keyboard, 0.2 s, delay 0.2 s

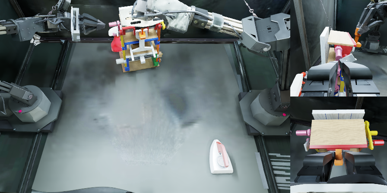R -15 503 619, -13 75 64, 98 0 20, 11. L -166 540 662, 98 14 16, 17 -5 -98, 0. Camera 810, -1 84 54, 100 1 0

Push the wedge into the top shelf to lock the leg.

R> f3 w1 x11
